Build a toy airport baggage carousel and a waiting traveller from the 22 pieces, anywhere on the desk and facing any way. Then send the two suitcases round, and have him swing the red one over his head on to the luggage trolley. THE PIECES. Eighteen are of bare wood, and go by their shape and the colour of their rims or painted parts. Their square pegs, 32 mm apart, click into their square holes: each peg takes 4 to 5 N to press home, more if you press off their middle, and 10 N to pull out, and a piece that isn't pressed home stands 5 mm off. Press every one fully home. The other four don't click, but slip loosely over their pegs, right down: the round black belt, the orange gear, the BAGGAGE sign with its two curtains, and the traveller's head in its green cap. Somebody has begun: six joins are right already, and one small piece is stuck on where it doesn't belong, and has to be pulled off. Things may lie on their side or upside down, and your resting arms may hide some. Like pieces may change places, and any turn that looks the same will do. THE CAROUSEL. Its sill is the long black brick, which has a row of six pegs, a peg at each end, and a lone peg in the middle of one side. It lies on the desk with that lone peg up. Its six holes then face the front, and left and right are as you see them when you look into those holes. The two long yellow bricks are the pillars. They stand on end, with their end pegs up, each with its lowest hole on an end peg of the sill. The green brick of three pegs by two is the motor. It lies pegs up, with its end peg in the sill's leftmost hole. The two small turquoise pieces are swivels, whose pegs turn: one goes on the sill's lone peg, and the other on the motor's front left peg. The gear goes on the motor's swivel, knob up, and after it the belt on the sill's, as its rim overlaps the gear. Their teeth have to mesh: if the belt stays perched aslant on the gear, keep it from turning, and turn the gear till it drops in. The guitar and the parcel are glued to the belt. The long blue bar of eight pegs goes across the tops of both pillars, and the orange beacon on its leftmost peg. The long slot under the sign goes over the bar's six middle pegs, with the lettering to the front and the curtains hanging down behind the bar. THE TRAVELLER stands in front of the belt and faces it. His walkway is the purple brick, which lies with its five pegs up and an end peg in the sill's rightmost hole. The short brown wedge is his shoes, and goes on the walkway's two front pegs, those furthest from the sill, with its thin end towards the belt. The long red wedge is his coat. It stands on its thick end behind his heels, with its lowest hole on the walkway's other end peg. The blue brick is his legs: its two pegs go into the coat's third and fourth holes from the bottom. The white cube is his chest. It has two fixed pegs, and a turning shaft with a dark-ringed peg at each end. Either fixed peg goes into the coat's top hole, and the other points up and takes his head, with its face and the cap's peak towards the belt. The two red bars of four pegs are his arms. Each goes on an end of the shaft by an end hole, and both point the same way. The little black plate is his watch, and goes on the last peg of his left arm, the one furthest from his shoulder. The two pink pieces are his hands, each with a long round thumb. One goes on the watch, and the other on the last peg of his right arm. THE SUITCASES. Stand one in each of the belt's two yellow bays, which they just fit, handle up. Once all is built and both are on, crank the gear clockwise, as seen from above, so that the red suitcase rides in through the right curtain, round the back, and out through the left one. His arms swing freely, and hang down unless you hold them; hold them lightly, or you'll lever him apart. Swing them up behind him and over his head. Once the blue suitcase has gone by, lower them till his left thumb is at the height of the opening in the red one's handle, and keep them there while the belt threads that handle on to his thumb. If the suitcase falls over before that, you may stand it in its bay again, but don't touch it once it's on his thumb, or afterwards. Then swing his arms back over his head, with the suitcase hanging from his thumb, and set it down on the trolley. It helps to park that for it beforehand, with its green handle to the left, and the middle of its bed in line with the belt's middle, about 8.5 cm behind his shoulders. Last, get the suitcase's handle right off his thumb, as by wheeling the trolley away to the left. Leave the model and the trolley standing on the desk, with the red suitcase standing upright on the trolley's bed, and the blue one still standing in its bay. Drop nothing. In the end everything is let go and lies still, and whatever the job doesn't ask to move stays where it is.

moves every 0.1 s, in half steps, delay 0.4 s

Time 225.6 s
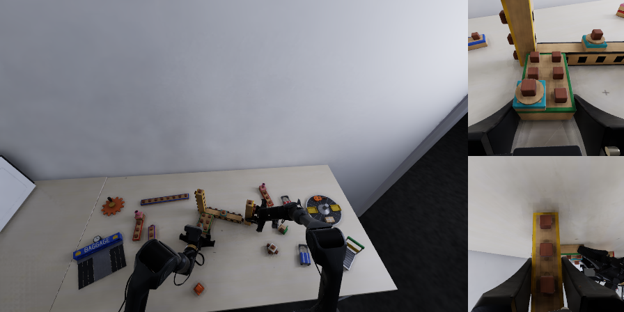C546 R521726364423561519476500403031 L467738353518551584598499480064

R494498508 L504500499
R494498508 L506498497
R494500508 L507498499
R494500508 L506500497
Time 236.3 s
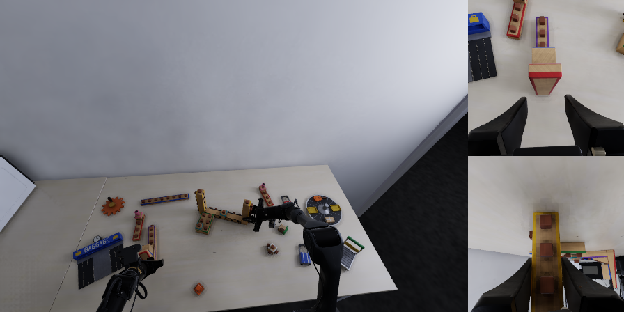C546 R518726365422560520476501403031 L419712307489586549595495531047

hold
hold
hold
L498520510498506504500
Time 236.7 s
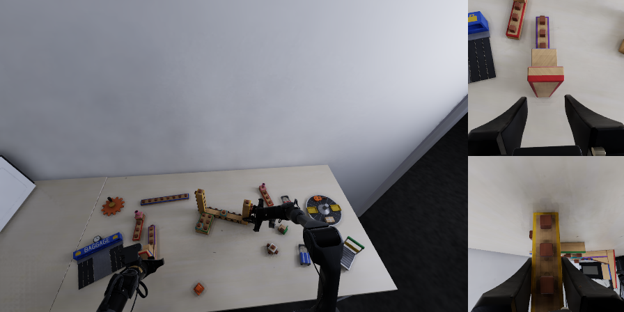C546 R518726365422560520476501403031 L418714308488586549595495531047

R500500500499498501490 L497540520498506504500
L496546525
L495542527500502503500
L495530521
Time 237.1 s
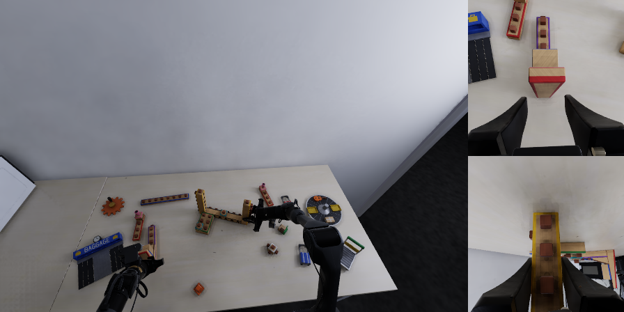C546 R518726365422560520476501403031 L418714309488586549595496531047

L495520515
L498512507
L498504504
hold
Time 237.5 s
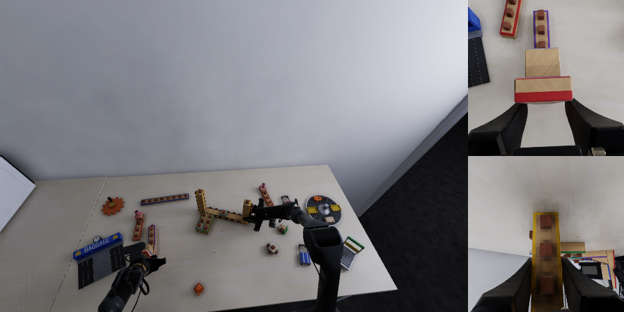C546 R518726365422560519476501403031 L418723312488587547596498529047

hold
hold
hold
L500500500500500503471
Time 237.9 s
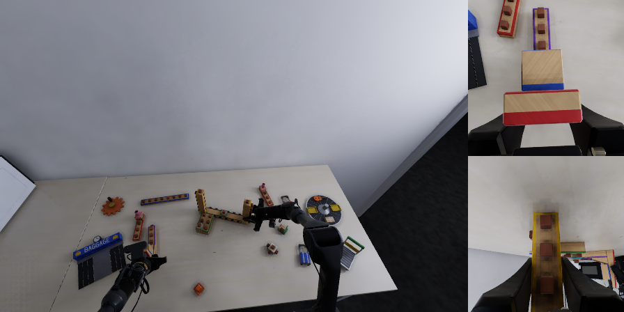C546 R518726365422559519477501403031 L417724313488587548596498529047

L500500500500500503471
L500500500500500500485
L501500499500502500488
L501500499500502500488
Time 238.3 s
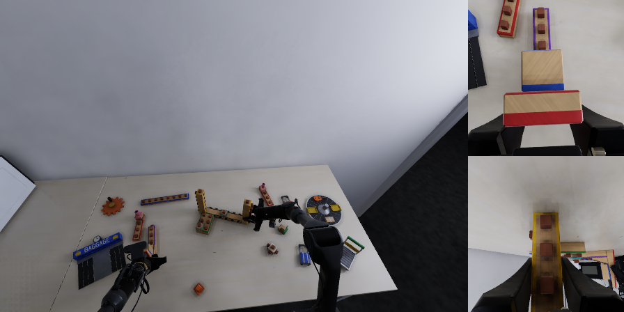C546 R518726365422559519477501403031 L417724313487587548596498529035

L503500500500500500488
L501490499
L501478499
L511458500499502499490
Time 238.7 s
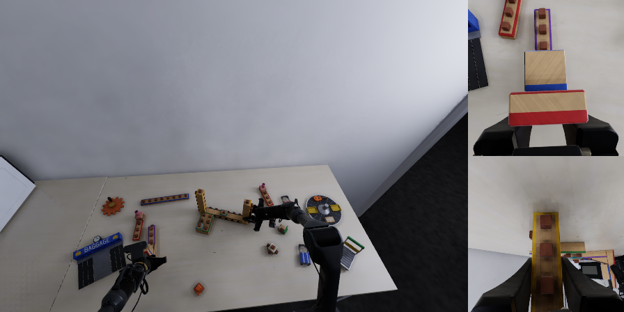C546 R518726365422559519477501403031 L417724313486587548596499528031

L524440508499506499490
L550436518501512499490
L570438525506516497490
L571446523506516497490
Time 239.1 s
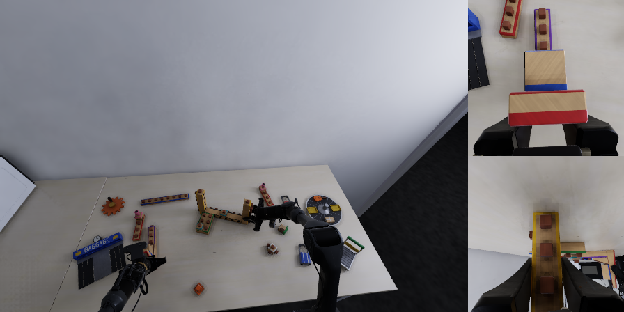C546 R518726365422559519477501403031 L417723312486588546596500529031

L573448519507516499490
L579446516508516500490
L580448512510516499490
L582450511510516499490
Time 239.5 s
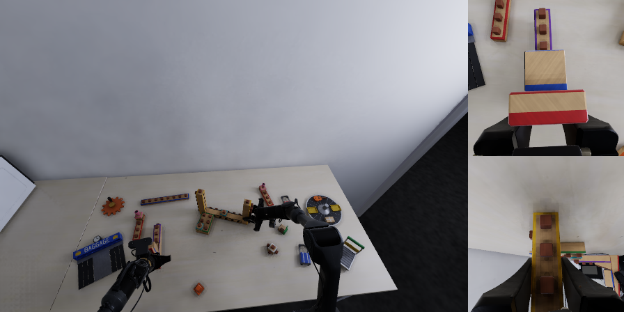C546 R518726365422559519477501403031 L426716314490589545598500522031

L585452508509516497490
L583454507509514497490
L586460507509514497490
L589464507509514497490
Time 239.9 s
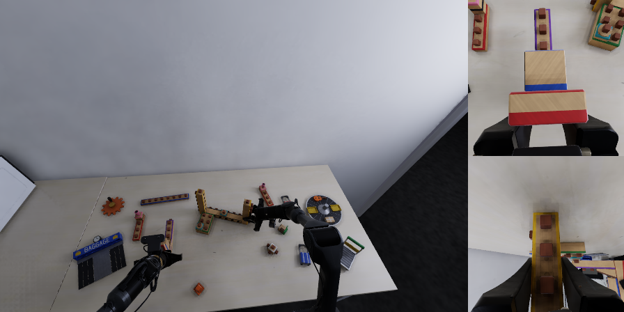C546 R518726365422559519477501403031 L438710315494588548599500512031

L586468507509514497490
L589474507507514496490
L590480505507514496490
L590484505506514497490
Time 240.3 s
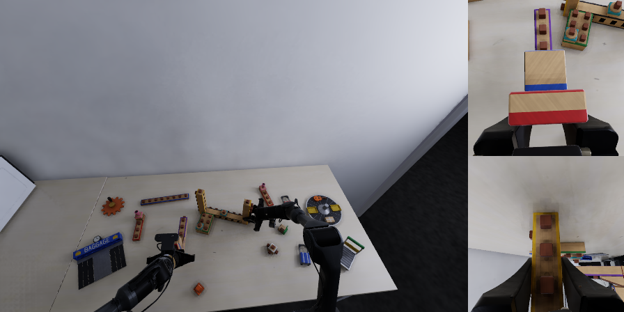C546 R518726365422559519477501403031 L452706315499587550600500503031

L592492504506514497490
L593500506504514496490
L590504505504512496490
L592510504503514494490
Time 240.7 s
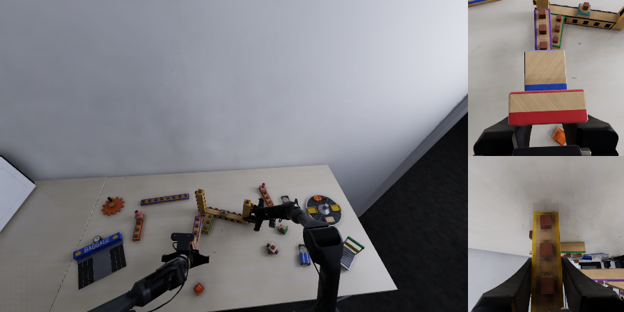C546 R518726365422559519477501403031 L465705315503586551600499495031

L593514503503514494490
L591514500502514496490
L585518497502514496490
L578516495503512494490
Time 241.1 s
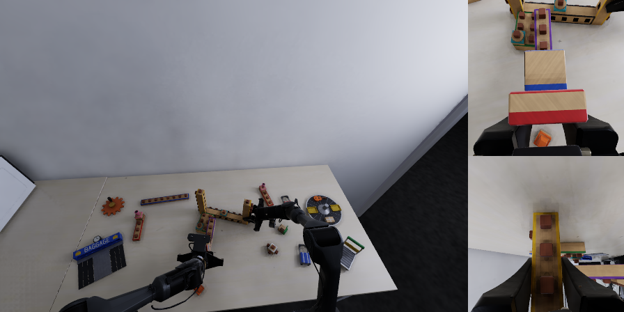C546 R518726365422559519477501403031 L478709315505586550599500489031

L568512496503510494490
L551502499503508494490
L541500503503506494490
L535502505503506494490
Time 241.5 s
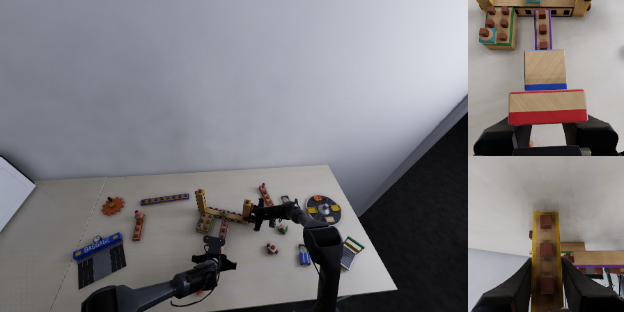C546 R518726365422559519477501403031 L490716314508587548598501482031

L534502507503504494490
L531498507503504494490
L527492505506504495490
L522492506506504495490
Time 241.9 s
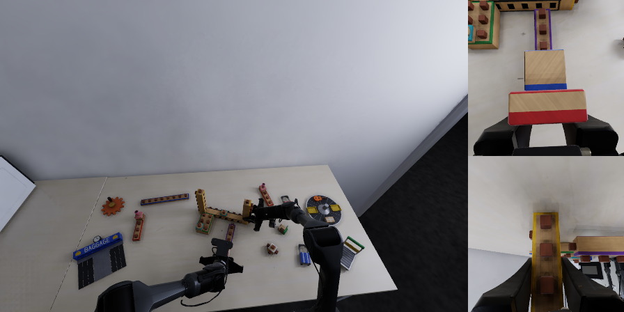C546 R518726365422559519477501403031 L495720314509588547598501480031

L520492509506504495490
L517496512503502494490
L514496512
L514494509
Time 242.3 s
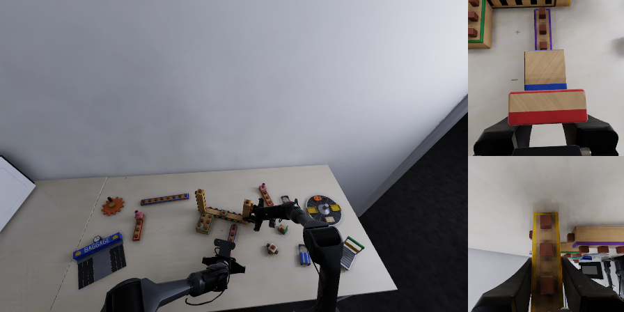C546 R518726365422559519477501403031 L497723314510588547598500479031

L513492507
L511490506
L508490506
L510490505
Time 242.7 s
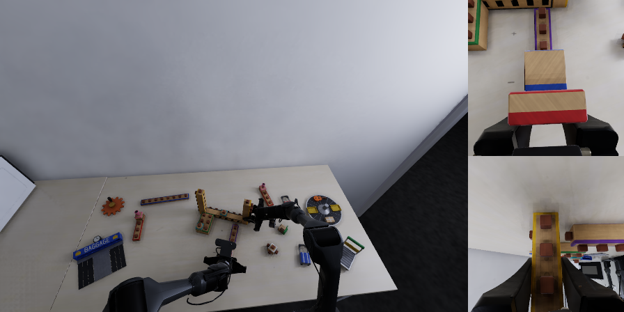C546 R518726365422559519477501403031 L498724315511587547598499478031

L510490505
L510490505
L510490505
L510490505
L510490505
L508490506
L507492504
L503494503
L503492503
L503494503
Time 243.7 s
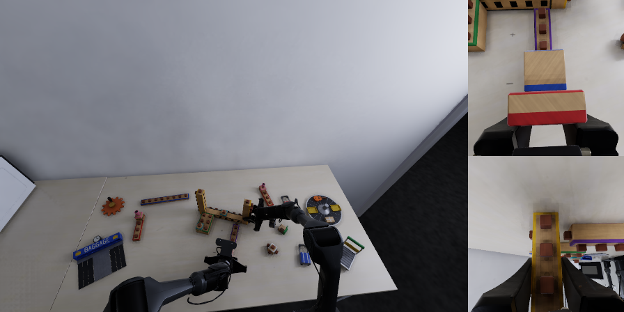C546 R518726365422559519477501403031 L499724315512587547598499478031

L503494503
L503492503
L503492503
L503494503
L503494503
L503492503
L503492503
L503494503
L503494503
L503494503
R500498500 L507494507
R500496500 L511494512
R500494500 L511496512
R500494500 L507496507
R500496500 L504494504
R500496500 L503494503
